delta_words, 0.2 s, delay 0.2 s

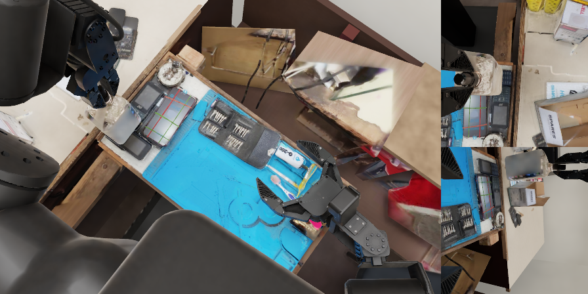R 109 708 116, -64 34 69, 74 0 68, 108. L -216 617 212, -13 99 -8, 56 14 82, 23. Camera 870, 0 98 18, 100 0 0

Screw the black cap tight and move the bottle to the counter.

R right 0 L left 55 down 1 away 4 tipaway 1 ccw 4 tipleft 1 close 23
